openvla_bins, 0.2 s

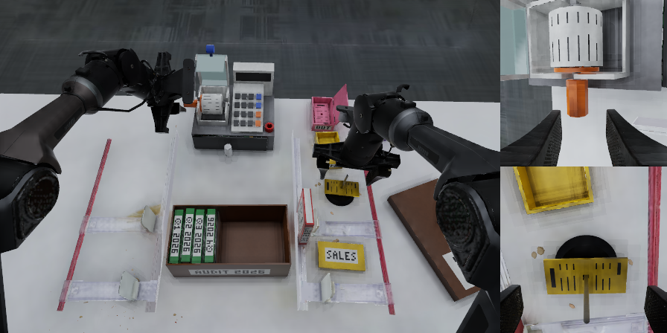R 199 18 726, -2 55 83, 99 14 -6, 88. L -153 -144 767, 28 5 96, -3 100 -5, 32. Camera 692, 0 -54 -84

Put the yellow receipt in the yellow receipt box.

128 129 127 128 128 126 227 128 128 128 128 128 128 82
